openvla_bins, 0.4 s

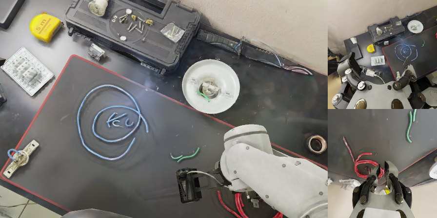R 146 149 896, 0 28 96, -18 -95 27, 11. L -331 -137 733, 61 -37 70, 66 72 -20, 121. Camera 955, 0 -28 -96

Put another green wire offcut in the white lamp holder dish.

74 99 150 128 126 121 23 128 128 128 128 128 128 255
